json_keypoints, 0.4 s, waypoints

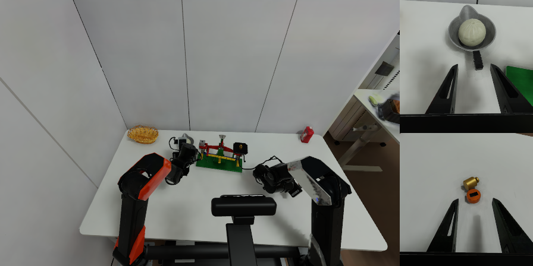R 300 -342 42, 36 -84 -40, -92 -39 -1, 40. L 433 184 66, 87 8 -48, 10 -100 0, 42. Camera -125 74 773, 70 4 -71, 5 -100 -1
{"right": {"points": [256.9, -241.4, 90.5, 327.9, -330.7, 42.8, 272.8, -354.1, 42.1]}, "left": {"points": [328.3, 173.8, 123.3, 436.0, 152.9, 65.7, 430.0, 214.4, 65.5]}}

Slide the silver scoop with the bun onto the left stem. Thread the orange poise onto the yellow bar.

{"right": {"points": [268.1, -271.2, 58.1, 338.9, -360.3, 9.8, 284.0, -383.8, 9.3]}, "left": {"points": [355.3, 174.8, 89.7, 462.9, 154.4, 31.9, 456.9, 215.7, 31.7]}}
